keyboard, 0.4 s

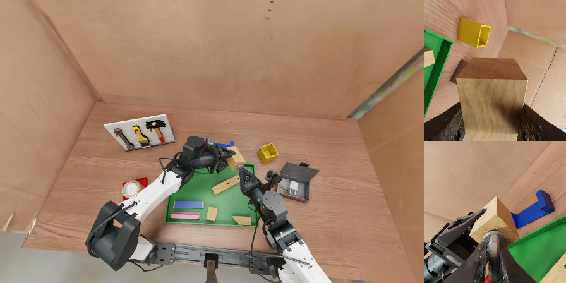R 125 650 228, -36 25 90, 51 86 -4, 10. L 80 668 295, 90 35 27, 25 -90 35, 48. Camera 881, 1 87 48, 100 -1 0

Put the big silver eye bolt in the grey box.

R> f1 i7 q4 l18 x10 L> a1 f1 w1 k1 j3 x44
